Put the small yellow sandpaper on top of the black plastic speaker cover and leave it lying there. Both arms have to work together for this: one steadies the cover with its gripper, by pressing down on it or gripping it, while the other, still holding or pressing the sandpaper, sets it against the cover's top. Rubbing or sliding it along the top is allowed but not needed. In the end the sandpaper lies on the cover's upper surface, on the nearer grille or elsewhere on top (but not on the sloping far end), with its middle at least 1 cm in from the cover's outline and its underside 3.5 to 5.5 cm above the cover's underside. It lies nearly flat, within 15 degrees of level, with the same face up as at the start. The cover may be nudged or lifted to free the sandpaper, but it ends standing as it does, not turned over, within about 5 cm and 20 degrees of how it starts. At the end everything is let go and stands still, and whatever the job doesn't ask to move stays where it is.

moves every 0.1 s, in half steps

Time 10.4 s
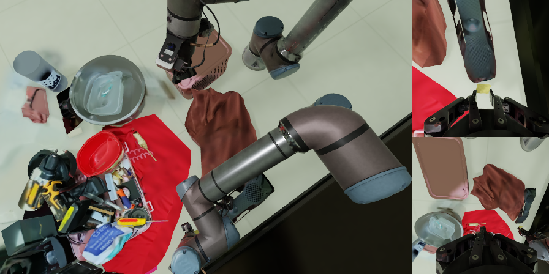C577 R475651323482595474561490422001 L486728202500600500541500409036

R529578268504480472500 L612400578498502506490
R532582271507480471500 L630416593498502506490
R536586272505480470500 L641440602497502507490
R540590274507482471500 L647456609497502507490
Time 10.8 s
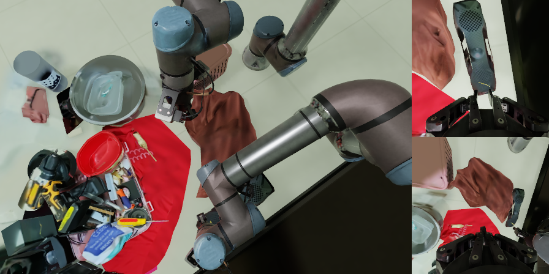C577 R478660296496597475566484427000 L501718212498600499540500408028

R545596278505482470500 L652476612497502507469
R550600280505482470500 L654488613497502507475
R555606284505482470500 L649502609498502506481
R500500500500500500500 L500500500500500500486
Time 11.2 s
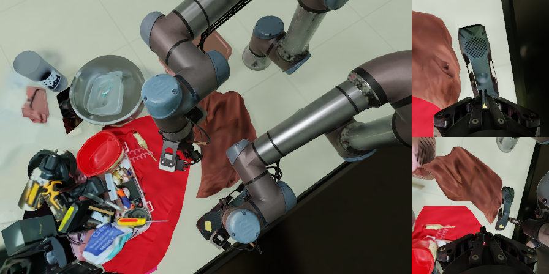C577 R484672270510597477569477431000 L518716225496600498539500408004

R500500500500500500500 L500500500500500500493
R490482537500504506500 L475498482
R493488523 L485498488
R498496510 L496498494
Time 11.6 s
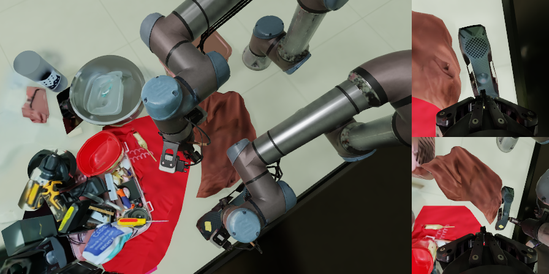C577 R483671272508597477569478431000 L517716224496600498539500408000

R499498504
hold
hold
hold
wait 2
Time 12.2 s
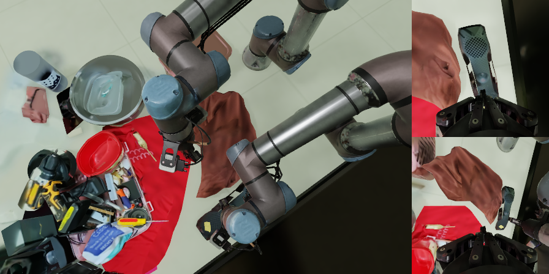C577 R483670272508597477569478431000 L517716224496600498539500408000

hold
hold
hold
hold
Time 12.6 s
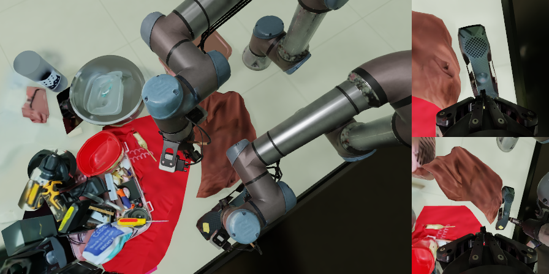C577 R483670272508597477569478431000 L517716224496600498539500408000

hold
hold
hold
hold
